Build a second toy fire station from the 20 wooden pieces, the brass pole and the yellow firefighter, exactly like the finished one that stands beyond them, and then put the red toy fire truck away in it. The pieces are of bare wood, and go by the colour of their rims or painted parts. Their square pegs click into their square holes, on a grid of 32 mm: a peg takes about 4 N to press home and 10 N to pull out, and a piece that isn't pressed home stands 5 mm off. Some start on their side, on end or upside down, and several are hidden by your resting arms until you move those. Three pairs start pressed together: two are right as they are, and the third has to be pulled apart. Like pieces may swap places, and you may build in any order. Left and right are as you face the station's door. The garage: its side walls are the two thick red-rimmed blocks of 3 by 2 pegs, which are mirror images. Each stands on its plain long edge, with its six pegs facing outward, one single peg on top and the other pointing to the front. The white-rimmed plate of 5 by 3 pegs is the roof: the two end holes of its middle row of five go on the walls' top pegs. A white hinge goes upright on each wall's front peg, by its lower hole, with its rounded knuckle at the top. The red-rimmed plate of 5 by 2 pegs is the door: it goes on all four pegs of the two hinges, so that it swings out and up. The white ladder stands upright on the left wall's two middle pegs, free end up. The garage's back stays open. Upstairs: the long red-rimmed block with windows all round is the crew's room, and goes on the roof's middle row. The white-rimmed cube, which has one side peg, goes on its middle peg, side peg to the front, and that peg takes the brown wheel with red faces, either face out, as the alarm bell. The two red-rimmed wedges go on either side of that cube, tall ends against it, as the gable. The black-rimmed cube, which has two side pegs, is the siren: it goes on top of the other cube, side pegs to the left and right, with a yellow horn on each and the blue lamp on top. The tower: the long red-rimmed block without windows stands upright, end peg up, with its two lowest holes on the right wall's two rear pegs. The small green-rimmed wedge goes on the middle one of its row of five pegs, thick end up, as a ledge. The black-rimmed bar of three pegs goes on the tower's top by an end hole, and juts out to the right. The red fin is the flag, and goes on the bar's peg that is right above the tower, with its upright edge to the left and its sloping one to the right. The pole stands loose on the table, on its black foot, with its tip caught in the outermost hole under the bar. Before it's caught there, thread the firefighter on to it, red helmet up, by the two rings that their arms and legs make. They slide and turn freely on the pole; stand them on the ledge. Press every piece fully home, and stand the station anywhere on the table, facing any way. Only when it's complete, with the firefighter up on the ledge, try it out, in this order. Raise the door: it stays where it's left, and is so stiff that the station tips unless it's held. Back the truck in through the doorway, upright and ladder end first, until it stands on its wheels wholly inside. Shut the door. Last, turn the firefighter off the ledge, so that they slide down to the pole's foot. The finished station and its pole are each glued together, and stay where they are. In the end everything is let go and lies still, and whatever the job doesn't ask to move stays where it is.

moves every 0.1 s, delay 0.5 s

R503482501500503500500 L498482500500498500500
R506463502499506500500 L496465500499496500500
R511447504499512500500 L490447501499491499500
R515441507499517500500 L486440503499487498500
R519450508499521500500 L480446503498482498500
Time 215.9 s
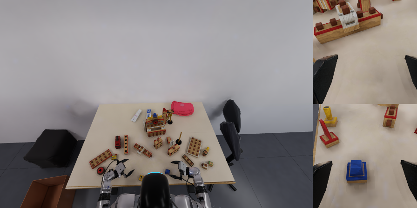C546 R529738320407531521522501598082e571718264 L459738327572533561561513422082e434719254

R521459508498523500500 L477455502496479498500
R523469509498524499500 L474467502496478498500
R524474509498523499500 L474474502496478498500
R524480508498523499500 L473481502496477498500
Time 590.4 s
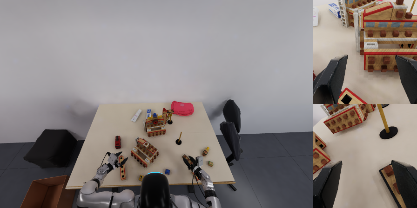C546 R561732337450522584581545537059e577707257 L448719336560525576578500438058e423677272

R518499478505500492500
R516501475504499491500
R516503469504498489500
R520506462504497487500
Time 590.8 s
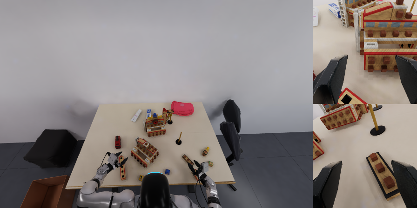C546 R568733329453520586585536538059e577706250 L448719336560525576578500438058e423677272

R513502475503498490500
R509508478502497490500
R505512478501496491500
R506515476501495490500
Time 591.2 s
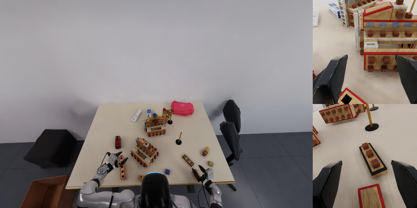C546 R575734320455519587588525540059e575705245 L448719336560525576578500438058e423677272

R504513478500496491500
R503508485499498494500
R500509491499499497500
R499510495
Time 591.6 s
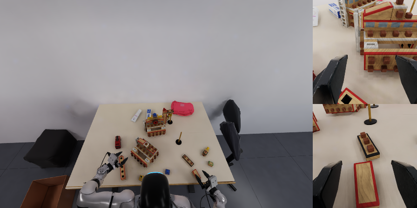C546 R579736312454520586589513545059e573706242 L448719336560525576578500438058e423677272

R499511495498499499500
R499511494497499498500
R499511494
R499510495
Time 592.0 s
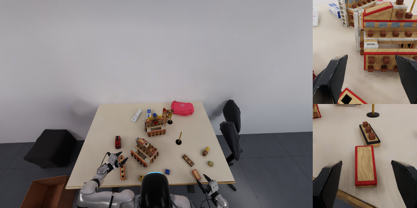C546 R580739308452522585587504548059e572708242 L448719336560525576578500438058e423677272

R499510495499500499500
R500507494
R501504493
R501502493
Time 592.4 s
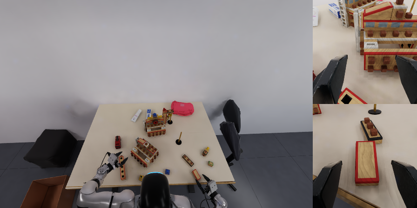C546 R579742308451523584587503550059e571710243 L448719336560525576578500438058e423677272

R501501494
R501501494
R501502494
R501502494
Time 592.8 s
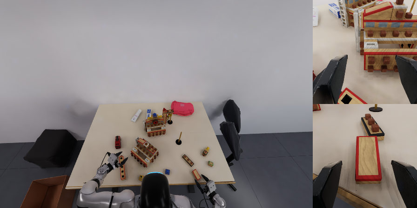C546 R579745308451522584586502550059e571712244 L448719336560525576578500438058e423677272

R501502494
R501501494
R501501494
R500500496
R500500496
R500500496
R501500497
R501500497
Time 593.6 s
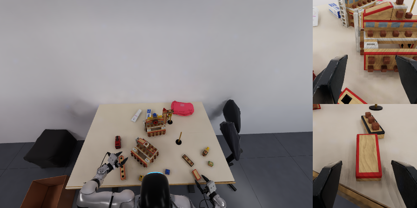C546 R579745308451523584587502550059e571712244 L448719336560525576578500438058e423677272

R501500497
R501500497
R501500497
R501500497
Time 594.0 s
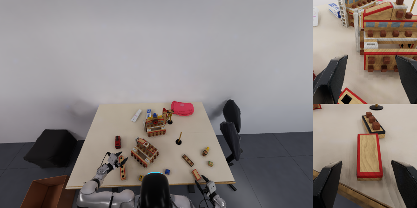C546 R578745308451523584586502550059e571712244 L448719336560525576578500438058e423677272

hold
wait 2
R498500506
R496500513500500499500
R493501517
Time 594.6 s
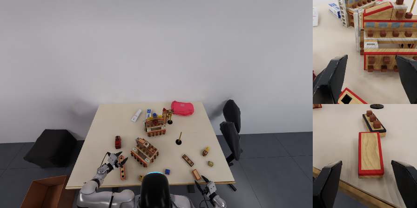C546 R578746307451524584586502550059e571712244 L448719336560525576578500438058e423677272

R492503517498500498500
R492504514
R493503512
R495502509
R496502506
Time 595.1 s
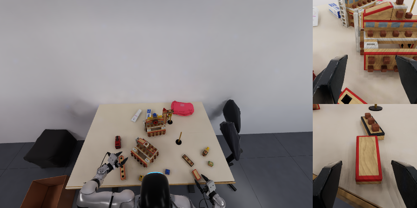C546 R578745309451523584587502550059e571712244 L448719336560525576578500438058e423677272

R497501503
R498501502
R498501501500499499460
R499501501500499499460
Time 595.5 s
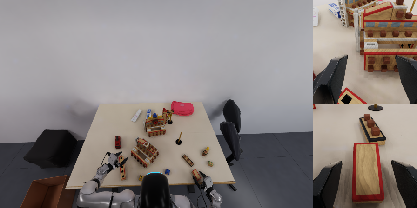C546 R576746314452525584587501549059e571712246 L448719336560525576578500438058e423677272

R499501501500499499460
R499501501500500500469
R499501501500500500469
R499500501500500500469
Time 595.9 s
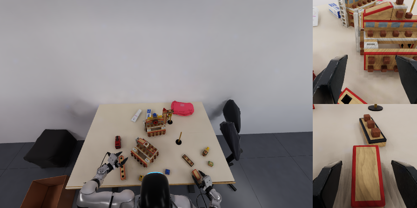C546 R575746315452525584587501549059e572712246 L448719336560525576578500438058e423677272

R499498500
R499495500
R499490500
R500484502
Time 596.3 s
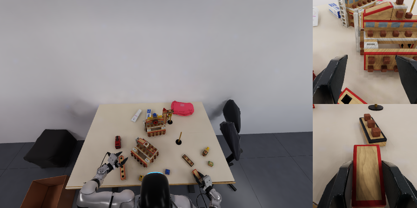C546 R575746315452526584587501549031e572712246 L448719336560525576578500438058e423677272

R500480503
R500479503
R500485503
R500491503
R500496503
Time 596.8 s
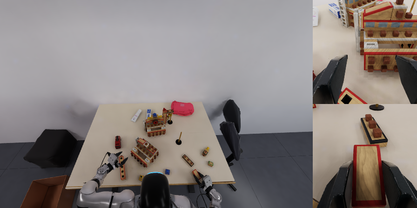C546 R575745315452527583587501550031e572711245 L448719336560525576578500438058e423677272

R500497502
R501497501
R501498501
R501498501
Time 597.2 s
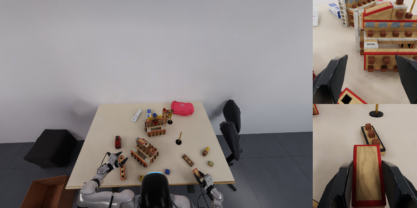C546 R575740315452527583587501550031e573707243 L448719336560525576578500438058e423677272

R501498501
R501498501
R501498501
R501498501
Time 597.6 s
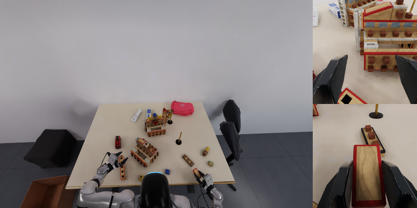C546 R575739315452526584587501550031e573707243 L448719336560525576578500438058e423677272

R501498501
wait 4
R493487506499499502490
R486473512499499505490
R475474520499498508490
R469483525499498511490
R467491526498497511490
R466496523497496510490
